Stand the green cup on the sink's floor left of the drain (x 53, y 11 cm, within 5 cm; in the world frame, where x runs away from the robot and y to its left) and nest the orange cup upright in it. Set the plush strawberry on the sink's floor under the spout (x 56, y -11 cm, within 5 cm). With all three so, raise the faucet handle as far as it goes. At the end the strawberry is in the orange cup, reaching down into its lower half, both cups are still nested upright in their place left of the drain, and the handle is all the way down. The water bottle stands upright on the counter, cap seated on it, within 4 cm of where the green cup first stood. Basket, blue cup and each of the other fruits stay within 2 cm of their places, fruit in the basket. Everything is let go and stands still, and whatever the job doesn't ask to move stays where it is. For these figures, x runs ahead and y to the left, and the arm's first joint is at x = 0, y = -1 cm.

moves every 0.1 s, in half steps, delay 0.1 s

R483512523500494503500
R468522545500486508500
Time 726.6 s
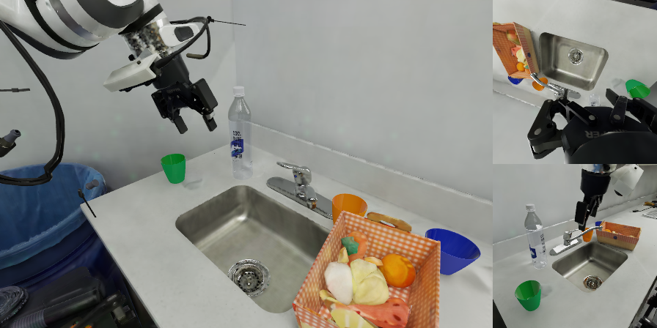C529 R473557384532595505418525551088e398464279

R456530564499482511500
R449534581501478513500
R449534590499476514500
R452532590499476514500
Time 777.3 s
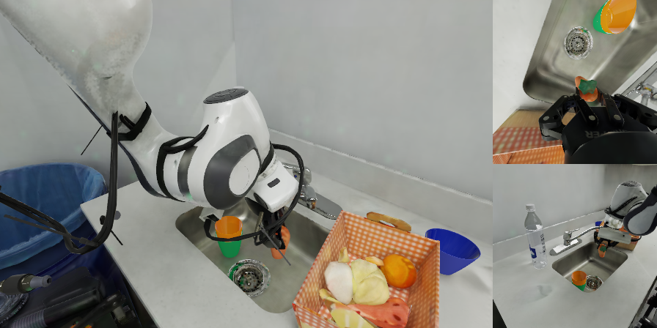C529 R517611356528595513521480596041e437472295

R519574515
R522580512
R526582511
R528584510
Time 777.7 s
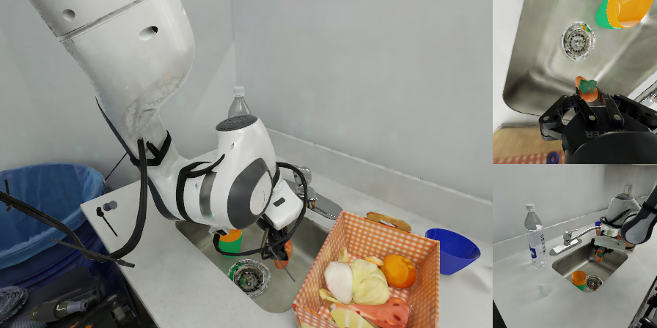C529 R520622358527595513522480596041e446478302

R525574510
R521568508
R518558508
R515548505
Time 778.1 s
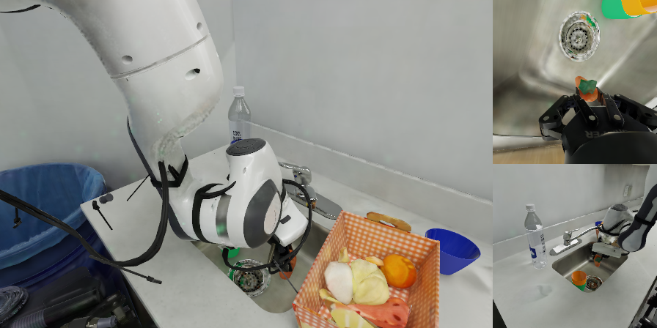C529 R523633359527595513522480596041e453485308

R513540505
R510534502
R507524502
R504520499
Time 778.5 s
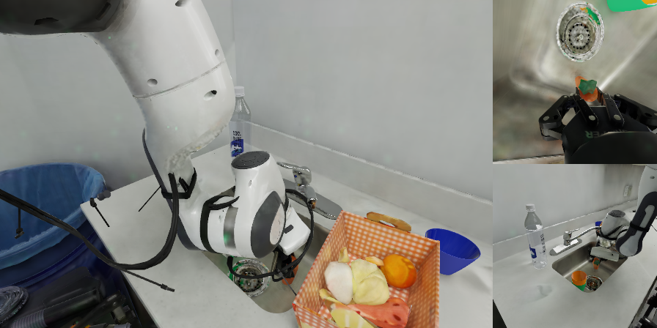C529 R524639360527595513522481596041e456490312

R503516497
R500518497
R500518497
R500516497
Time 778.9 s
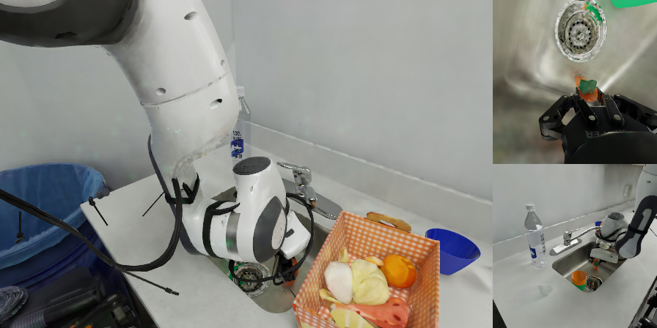C529 R525642361527595513522480596041e457492314

R500512497
R500506497
hold
hold
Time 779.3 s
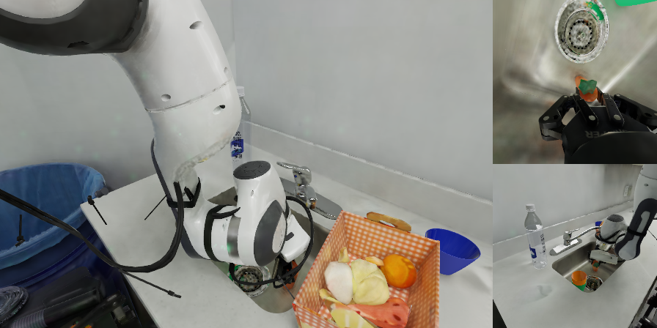C529 R525644361527595513522481596041e458494315

R499498496497504497525
R499498496499502499525
R499498499499502499525
R499500499500502500519
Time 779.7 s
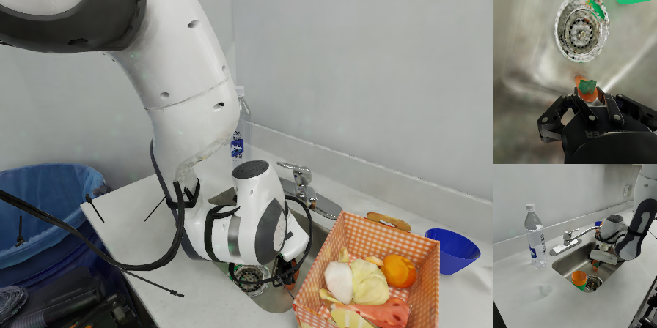C529 R525643361528595512522481596052e457494316

R499500496500502500510
hold
hold
hold
hold
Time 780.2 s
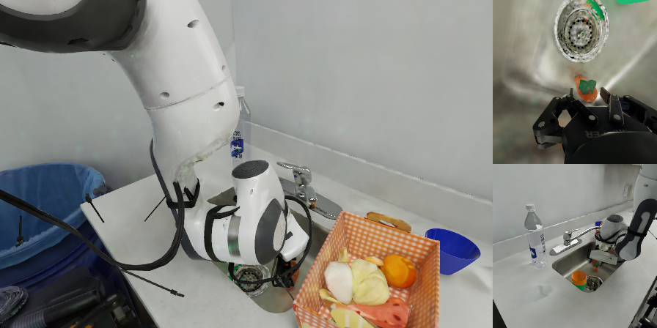C529 R525643361529595512523481595066e457494316

hold
hold
hold
hold
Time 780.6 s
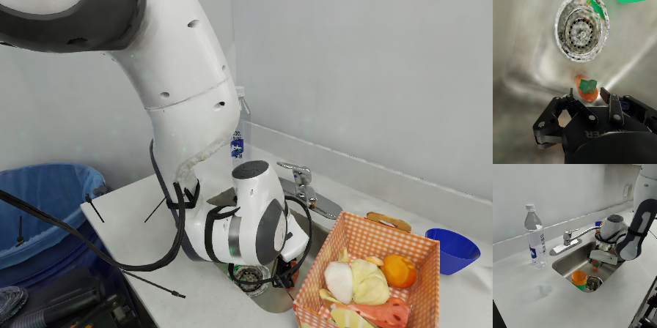C529 R525643360529595512523481595066e457493316

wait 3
R485454495
R471410489
R457368491497498500500
R440340490496496501500
R447370483494496503500
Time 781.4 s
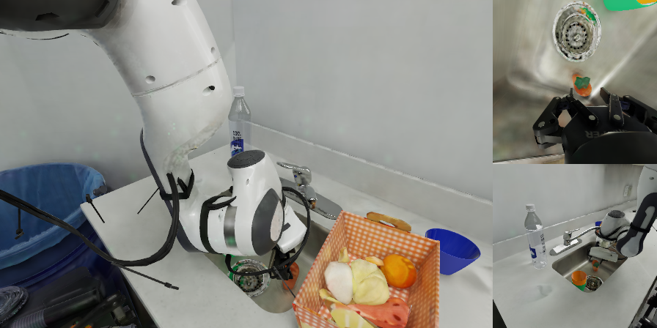C529 R524635362530595513523479595066e453488313

R443380484487482501500
R440394490480468502500
R434394508476458500500
R432390521473454500500
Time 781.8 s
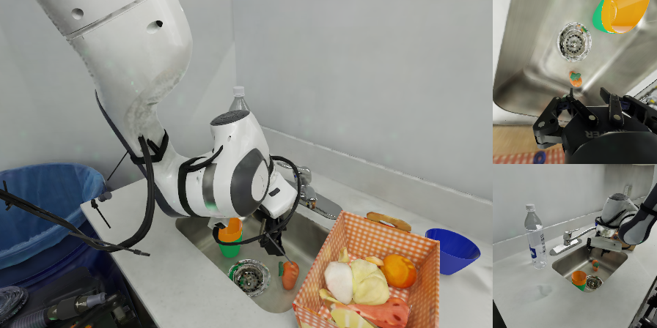C529 R518618364530595512514483598066e443477304

R438386527472452499500
R446388530470452500500
R463400525479450498500
R480412526487448498500
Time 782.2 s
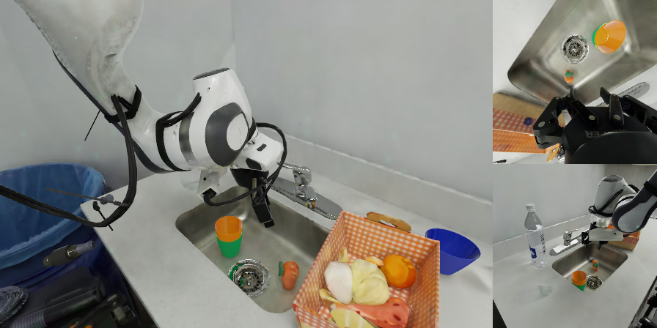C529 R510603371529595508491494599066e432470299

R496426525492446497500
R506434524494444497500
R513438529494444497500
R517436533497444497500
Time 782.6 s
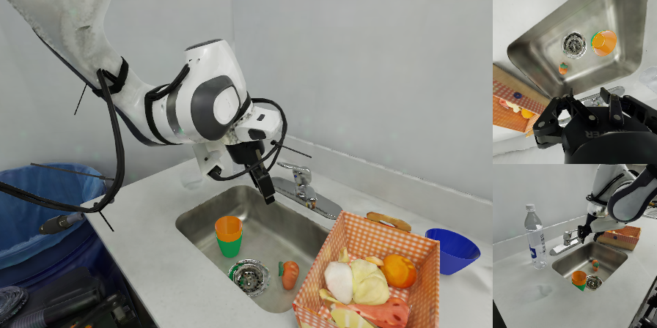C529 R509593377530595513465498594066e427468296

R521442538497444497500
R524448541499444496500
R531470543499456499500
R533490543499470501500
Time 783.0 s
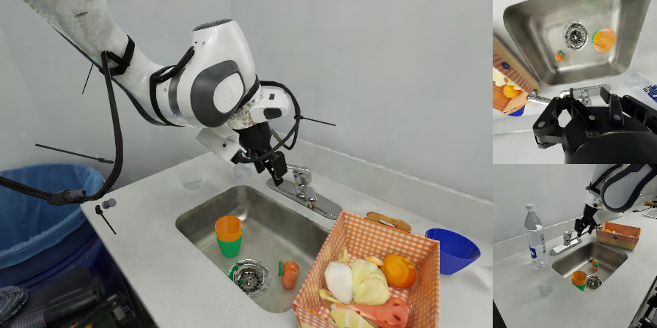C529 R513585383529594521443499582066e427468296

R533506543499482501500
R531516543498486504500
R528518537498490504500
R523512531498490504500
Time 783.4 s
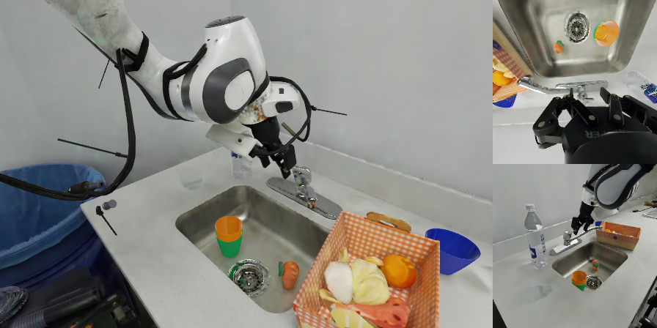C529 R517585388528593523436500577066e430469298

R520508525497492503500
R517504522497492503500
R516504521497494503500
R515504519497494503500
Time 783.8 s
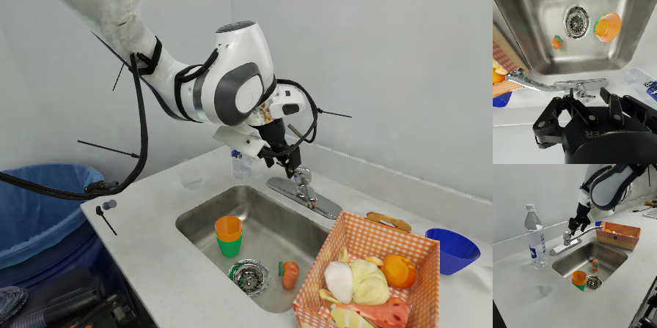C529 R520586391527593524435499576066e434471300

R515504519497494503500
R511502515496494501500
R507500510494494503487
R504500507494494503488
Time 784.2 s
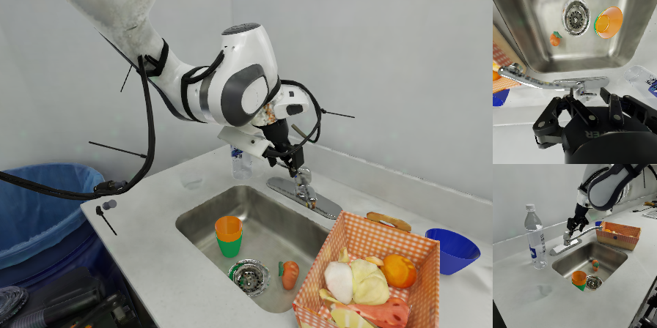C529 R522587393527593525435499576065e436473301

R501498504496494504490
R500498503497494503500
R500498503497494503500
R498498504497494503500
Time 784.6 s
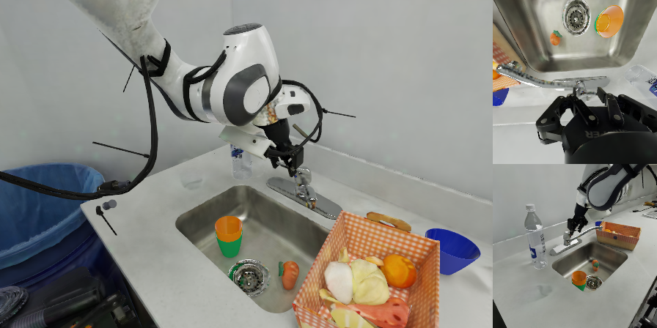C529 R523587393527593524435499576053e437473302

R498498504497494503500
R500498503497494503500
R500498503497494503500
R500498503497494503500
R500498503497494503492
R500498503497494503492
R497498503497496503494
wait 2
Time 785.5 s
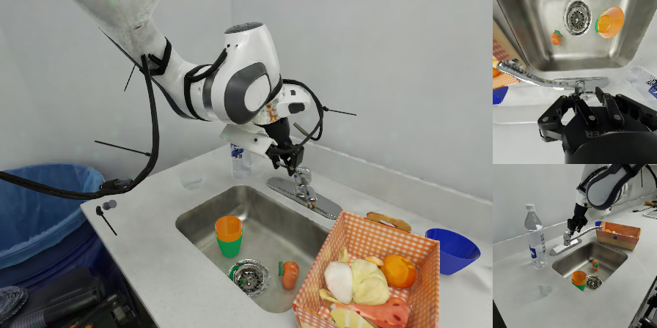C529 R523587394527593524433500575045e437473302

hold
hold
hold
hold
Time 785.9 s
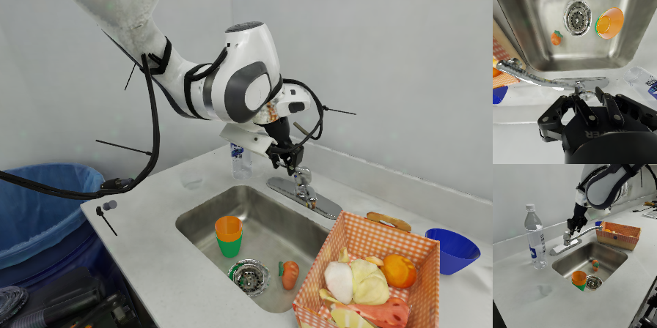C529 R523587394526594523433500574045e437473302

hold
R500500500500500500495
R500500500500500500495
R500500500500500500495
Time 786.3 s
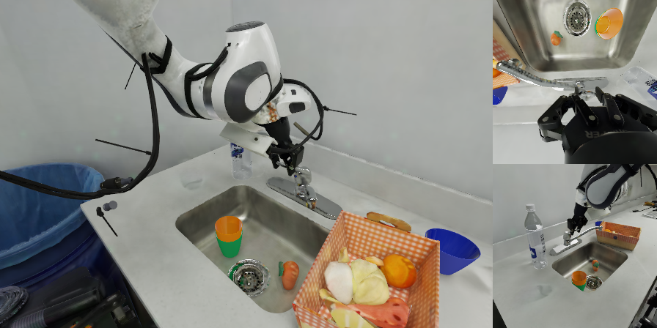C529 R523587394526594524433500574043e437473302

hold
hold
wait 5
R499500501500500500460
R499500501500500500460
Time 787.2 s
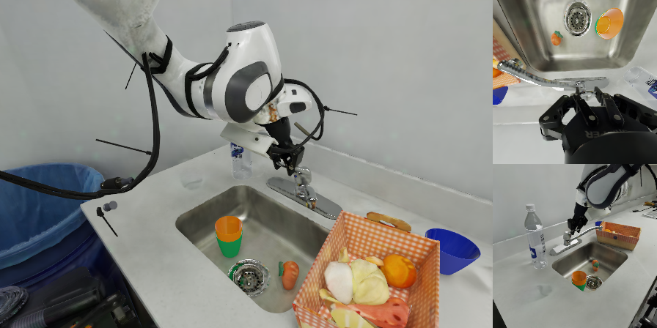C529 R523587393526594524433500574040e437473302

R497500503500500500461
R497500503500500500461
R497500503500500500461
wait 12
R507488510
R516476518
R527464527
R536456537
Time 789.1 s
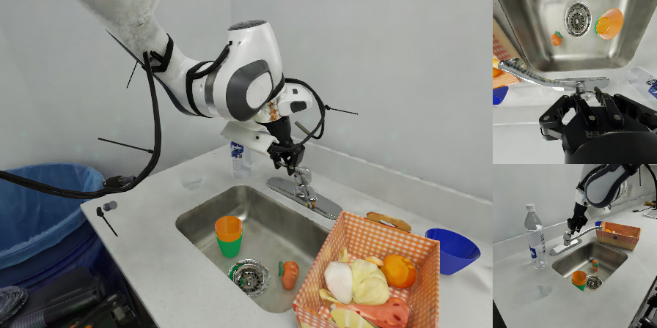C529 R523586394525594522434500575040e437473302

R545452543
R547454546504498496490
R545460543504498496490
R541466539506498495490
